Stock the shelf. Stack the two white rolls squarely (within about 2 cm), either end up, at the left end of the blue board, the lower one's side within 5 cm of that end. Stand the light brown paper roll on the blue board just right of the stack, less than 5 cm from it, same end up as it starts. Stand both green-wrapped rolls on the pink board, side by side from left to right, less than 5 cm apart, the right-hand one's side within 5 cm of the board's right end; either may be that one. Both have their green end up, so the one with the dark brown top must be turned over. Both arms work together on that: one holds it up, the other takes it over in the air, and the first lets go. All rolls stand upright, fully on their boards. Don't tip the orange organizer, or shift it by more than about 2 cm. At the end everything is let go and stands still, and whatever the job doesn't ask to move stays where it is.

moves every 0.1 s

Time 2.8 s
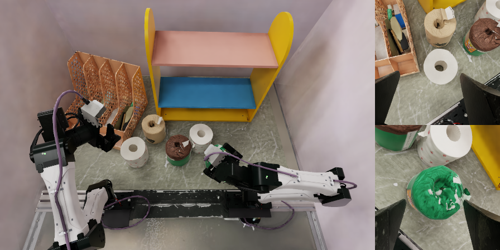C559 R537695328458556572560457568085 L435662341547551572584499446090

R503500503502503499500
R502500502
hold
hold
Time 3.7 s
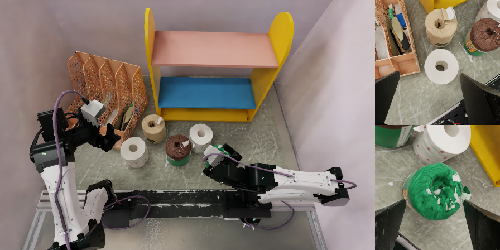C559 R538699329463557574560454566085 L434662341546551573584500446090

R484524505
R484519504500498505500
R484517503500498506500
R485516502499497506500
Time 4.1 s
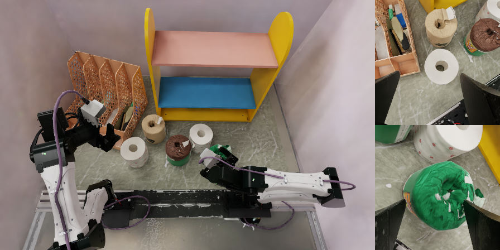C559 R537707331465556575560452564085 L434662341546551573584500446090

R485517502499497506500
R487515500497496505500
R489513497495496504500
R492512495493495503492
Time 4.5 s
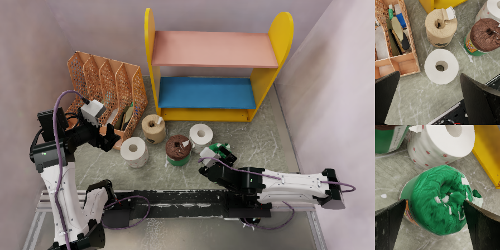C559 R536707334465550579563450559084 L434662341546551573584500446090

R495511495492494502492
R496511495492494502486
R495511494491493501490
R494512492492493500485
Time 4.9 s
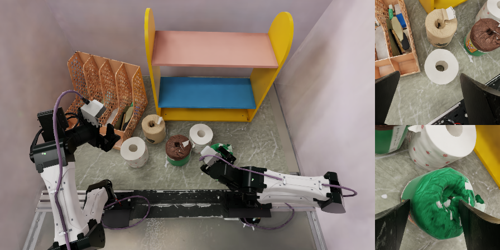C559 R536708334464552577564453561069 L434662341546551573584500446090

R495509493494494500491
R495507494495495500494
R496505495496496500500
R497505496497496500500
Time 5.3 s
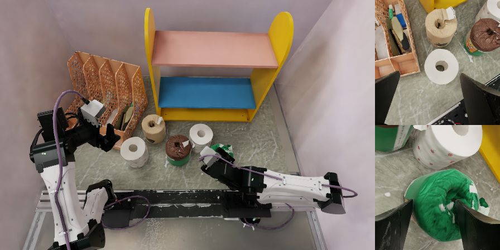C559 R535709333462554575562454564063 L434662341546551573584500446090

R497504496497496500500
R498504497497497500460
R499504497498498500460
R500504498498499500460
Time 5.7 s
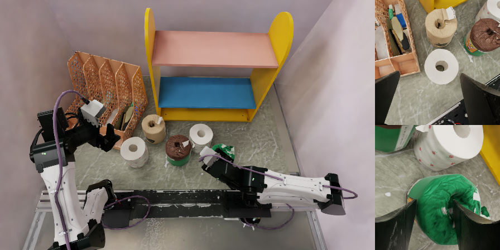C559 R535708334461554575561454565051 L434662341546551573584500446090

R500505497498500501460
R500505497498500501460
R500505497498500500460
R500505497
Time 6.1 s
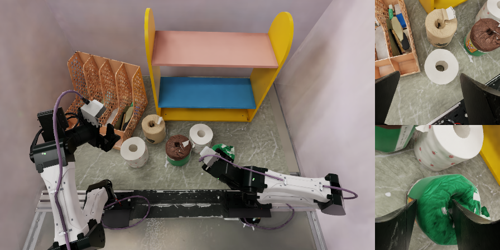C559 R535708334461554575561454565050 L434662341546551573584500446090

R500505497
R500490497
R501475497
R508456500500501501490
R513438506503502502490
R520423513508504504490
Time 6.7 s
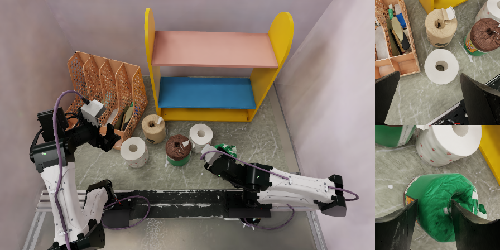C559 R537702332461559571559457568047 L434662341546551573584500446090

R525415518511505504460
R520434514511503502460
R522435514512502501460
R524435514512502499490
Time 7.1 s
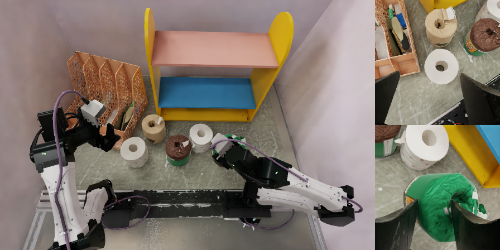C559 R543686335462554575563456564047 L434662341546551573584500446090

R529421518513503501490
R521429515513502503490
R520430514513501502490
R520432512513499499490
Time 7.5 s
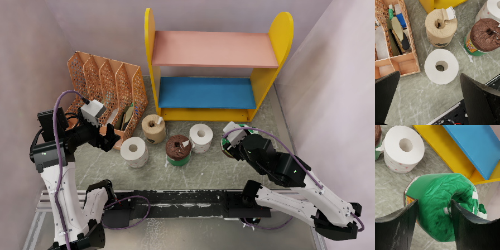C559 R550670339464549579566454559047 L434662341546551573584500446090

R524420515514500500490
R518431514514500501490
R516431512514498501490
R516431512513497500490
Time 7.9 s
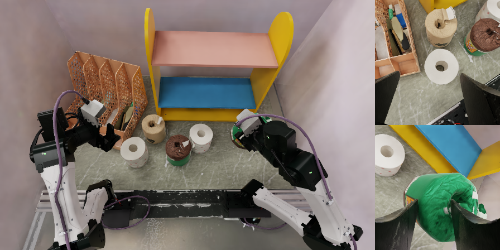C559 R558655342468545583570452553047 L434662341546551573584500446090

R520418515515498500490
R513429513516497500490
R509429510516493499490
R508429508515492498490
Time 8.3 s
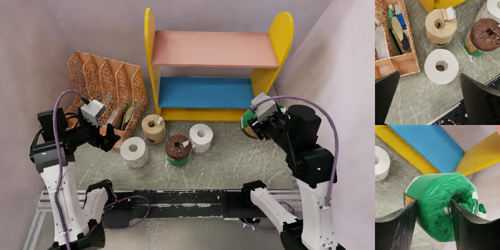C559 R565640346471541587574452547047 L434662341546551573584500446090

R518414512517495499490
R510429511517495497490
R501433514517492496490
R495435517516491495490
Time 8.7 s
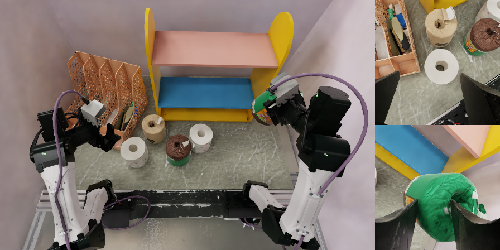C559 R571624351472535589576452543047 L434662341546551573584500446090

R495422528518495496490
R495419541520499495490
R491435543517502496490
R491447539515505497490
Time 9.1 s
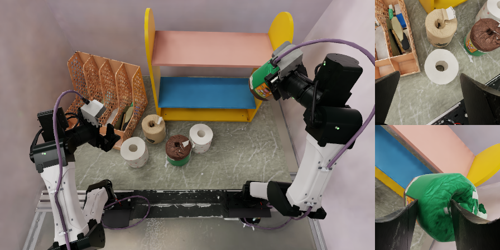C559 R565608364465528589572448545047 L434662341546551573584500446090

R501460522513508498490
R509463506514510498490
R513465494515509498490
R511465491515507498490
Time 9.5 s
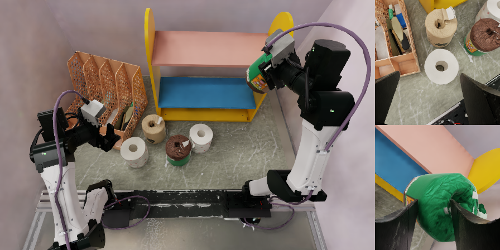C559 R564608370468530590573448544047 L434662341546551573584500446090

R509465491515506498490
R507465491515505498490
R506468492514504498490
R504473495512502499490
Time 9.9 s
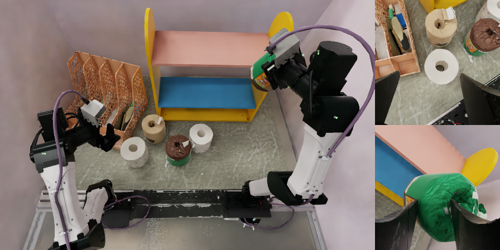C559 R566603368472524593575445537047 L434662341546551573584500446090

R503480500509501499490
R501489505505500499490
R499497508
R499503508
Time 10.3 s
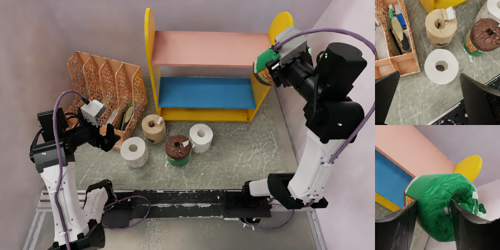C559 R567598367472516595575442532047 L434662341546551573584500446090

R499505507
R500505504
R500504501
R500503499
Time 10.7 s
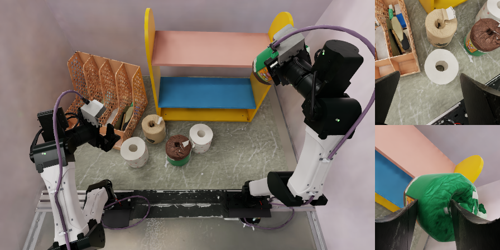C559 R566599368472518594574442533047 L434662341546551573584500446090

R499502499
R498502499
R499502498
R499502499
R500502499
R500502499
R500502499
R500502499
R500501498
hold
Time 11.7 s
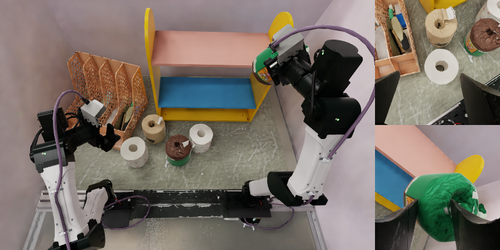C559 R566599369472518594574442533047 L434662341546551573584500446090

R500500498
R499500498
R499499507 L513505496502501502495
R500497517 L527510491503502504495
R500496523 L533513489504501506500
R499498529 L528510492507496507500
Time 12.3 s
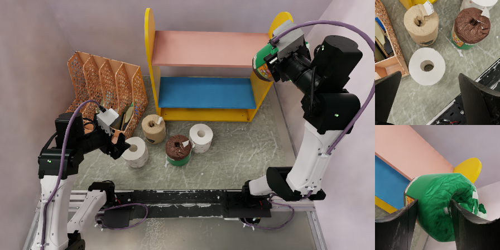C559 R566597372472517595574441532047 L446667334555552565575503434085

R499502529 L521508501508489507500
R499502528 L521512508507485507500
R500498520 L510508513507482505500
R500498520502500501490 L509504515509479503500
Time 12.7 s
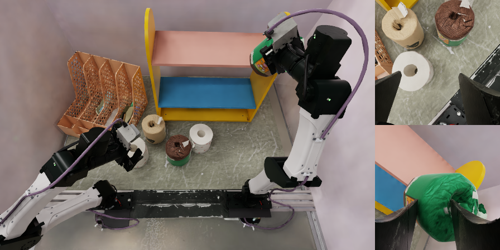C559 R566599380472520594574442534047 L457672329556554563568512428085

R500497521 L512503516510479503500
R500495525504500501490 L525507508510485504500
R500494524503500501490 L520505509509487503500
R500495528503500501490 L519505511509485503500
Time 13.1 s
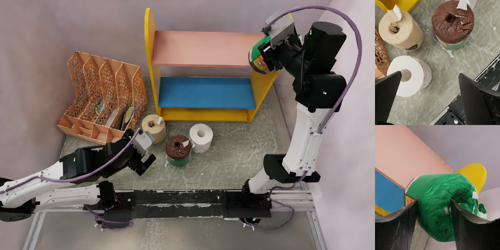C559 R566600385472520594574442534047 L466676327550555567569522431085

R500494529504500501490 L522503509510487502500
R501497528 L531505503511490502500
R501494522504500501490 L526505503509492502500
R501493523504500501490 L525507508510492502500
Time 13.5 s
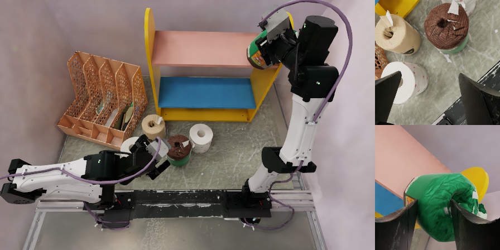C559 R565602392473521594574442534047 L476681326545555570568531433085

R501493524505500501490 L526508512510492501500
R501495526505500501490 L533509511511495502500
R501498521 L527507510509495501500
R501499519 L526510515510496502500
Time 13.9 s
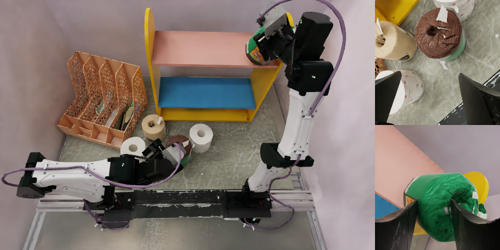C559 R565602397473519594574442534047 L485687327541554573566537435085

R501500518503500501490 L525510520511497502500
R502502518 L530515525512498504500
R502498512 L523511523510498504500
R502501509502500500490 L521510528510498504500
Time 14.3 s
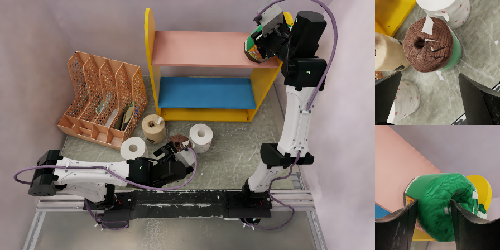C559 R565604402473519594574442533047 L494693330540553575562544435085

R502505507 L520509532511498503500
R502504505 L515507527509498502500
R502503503 L508505519507498502500
R502503503 L502496512505498500500
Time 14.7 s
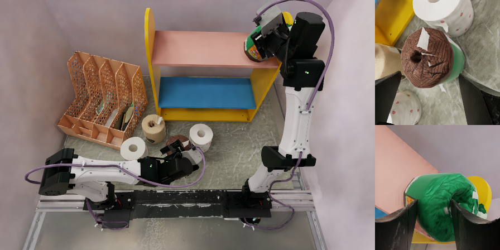C559 R565604402473517595574441532047 L499697335539551577560550437085

R502503504 L500492510505498498500
R501503504 L498494509504497499500
R501503507 L497495509503497500500
R500503510 L496496508503496500500
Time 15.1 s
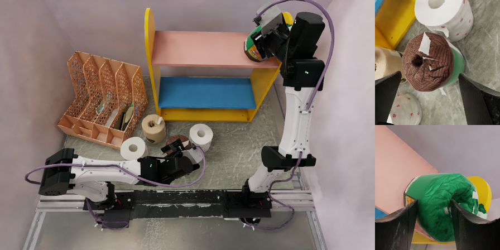C559 R565604403473517595574441532047 L499696336540549578560550438085

R499503514499500501514 L496497506502497500500
R498502517 L497497503502498500500
R497504517 L498498502
R496506515499500501488 L498499501
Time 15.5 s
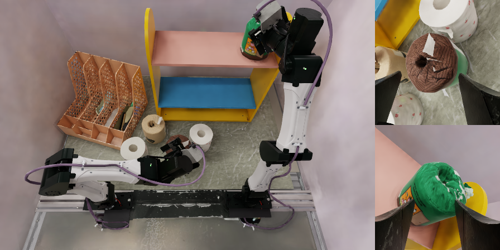C559 R565602407473515595574440531058 L499696337539547579561551440085

R495511513497500501487
R495510514497500501490
R500500500500500500500 L500500500
R500500500
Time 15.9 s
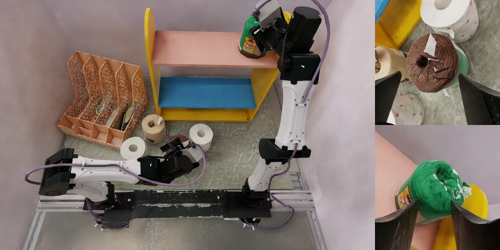C559 R564603409473514595574440530047 L499696337538547580562551440085

R500501497
R498499496
R498499496
R494504502498500501500
R491510509497499501500 L500500499
R492510509497500501500
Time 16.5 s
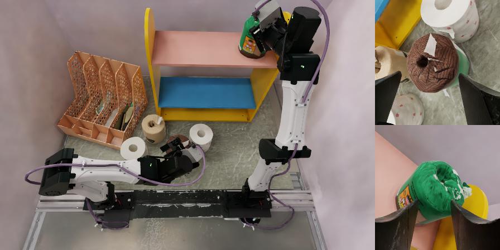C559 R564603409472514595574440530047 L498696337538547580562551440085

R494511509496500501500
R496511509496500501500
R499510508496501501500
R499511505495501501500
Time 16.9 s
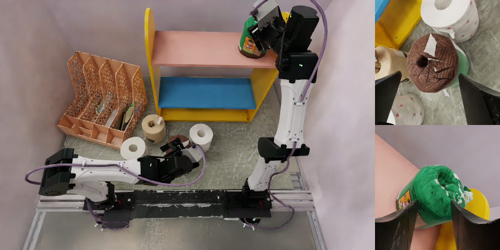C559 R563602410471513595574440530047 L498696337538547580562551440085

R499511504495501501500
R499506502497501502511
R500500500499501502511
R502490493502501503516
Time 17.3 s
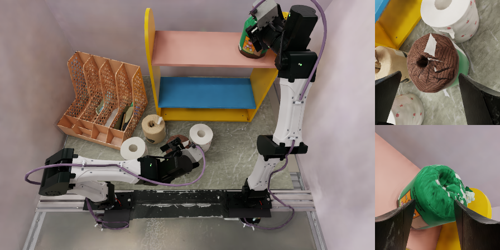C559 R563602411471514595574441531058 L498696337538547580562551440085

R504483489504501502509
R504485488503500502507
R504488487
R503495489
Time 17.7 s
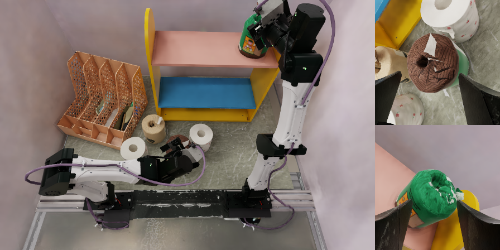C559 R563596407471508596575440527065 L498696337538547580562551440085

R504501491
R505503492497500501500
R505502492
R504499491
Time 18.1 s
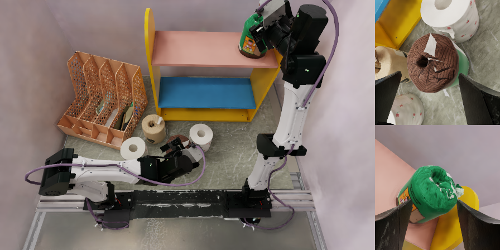C559 R564597405472510596575440528065 L498696337538547580562551440085

R504496489
R503494488
R503493489
R502492489
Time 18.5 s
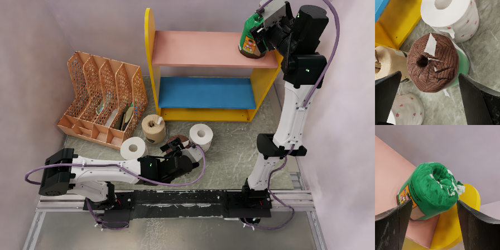C559 R565598405473511596575441529065 L498696337538547580561551440085

R501491490
R501491490
R501491490
R501491490
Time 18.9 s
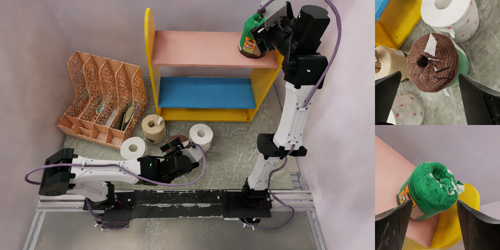C559 R565598404472511595576441529065 L498696337538547580561551440085

R500492492
R499494494
R499497497
hold
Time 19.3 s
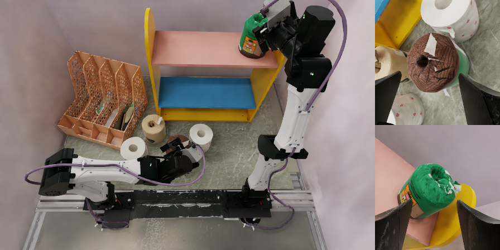C559 R565595401471508595576441528065 L498696337538547580561551440085

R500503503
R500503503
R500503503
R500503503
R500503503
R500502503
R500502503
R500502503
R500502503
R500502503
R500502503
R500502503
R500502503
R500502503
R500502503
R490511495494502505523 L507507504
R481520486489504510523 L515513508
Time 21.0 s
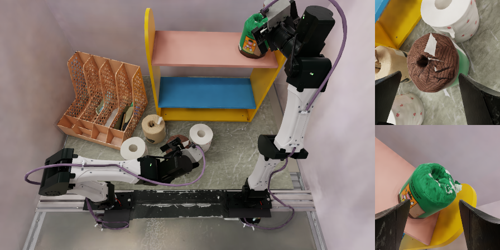C559 R564596402471510595577443529079 L499696337538547580562551440085

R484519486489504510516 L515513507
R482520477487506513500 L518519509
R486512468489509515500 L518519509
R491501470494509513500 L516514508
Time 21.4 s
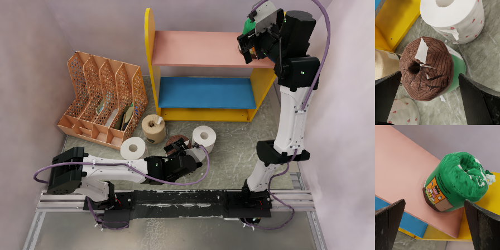C559 R556606398472523593583456535088 L502701339537548579561551440085

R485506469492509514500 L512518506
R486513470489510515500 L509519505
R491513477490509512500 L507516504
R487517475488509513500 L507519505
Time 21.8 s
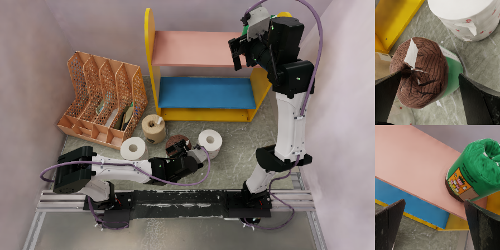C559 R548609391473529592589470535088 L503705340537548579561551440085

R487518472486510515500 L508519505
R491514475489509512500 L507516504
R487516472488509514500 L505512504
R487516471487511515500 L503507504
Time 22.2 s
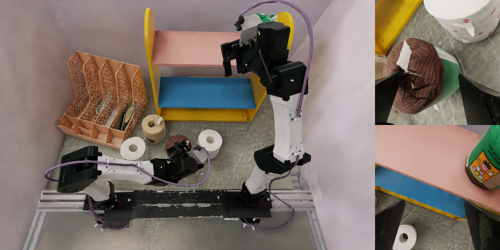C559 R542616386474539589593485533088 L504708341538547580562551440085

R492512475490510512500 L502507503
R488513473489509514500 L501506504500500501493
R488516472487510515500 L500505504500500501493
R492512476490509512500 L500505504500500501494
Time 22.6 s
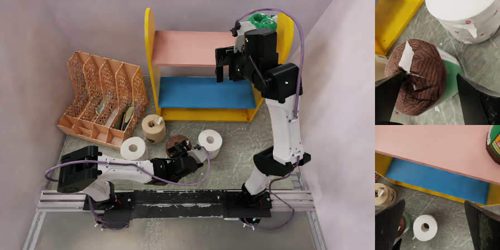C559 R536621380475547584596501528088 L504708341538547580562551441079

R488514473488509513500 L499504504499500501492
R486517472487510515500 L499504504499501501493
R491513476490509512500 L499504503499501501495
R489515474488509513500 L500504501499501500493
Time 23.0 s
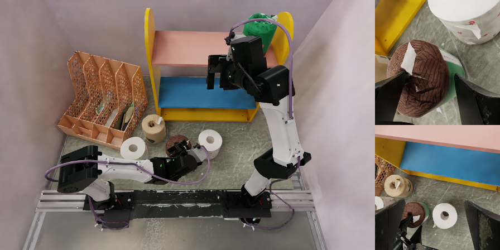C559 R529628373473556579596515522088 L503708342537547580562552441071

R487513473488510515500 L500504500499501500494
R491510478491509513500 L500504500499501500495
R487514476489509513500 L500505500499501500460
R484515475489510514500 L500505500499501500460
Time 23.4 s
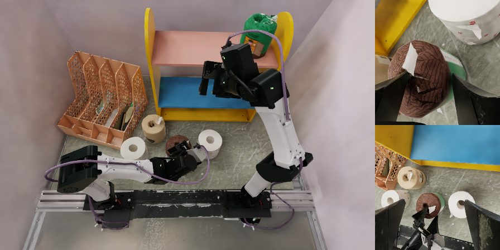C559 R523633367471562573595528513088 L503708343538546580562552441064

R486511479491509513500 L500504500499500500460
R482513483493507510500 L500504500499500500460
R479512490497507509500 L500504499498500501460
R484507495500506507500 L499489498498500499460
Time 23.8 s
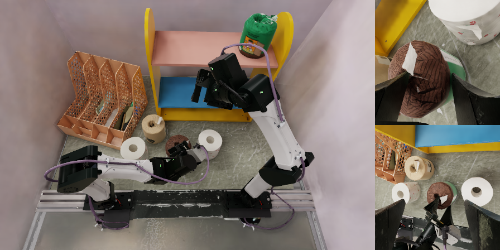C559 R517641361470569566593536505088 L503708343538546580562552441063

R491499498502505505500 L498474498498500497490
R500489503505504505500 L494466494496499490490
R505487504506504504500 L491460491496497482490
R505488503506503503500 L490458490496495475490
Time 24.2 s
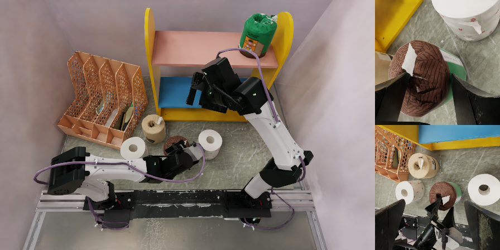C559 R513642360469568566592538504088 L501703340542548577565544438062

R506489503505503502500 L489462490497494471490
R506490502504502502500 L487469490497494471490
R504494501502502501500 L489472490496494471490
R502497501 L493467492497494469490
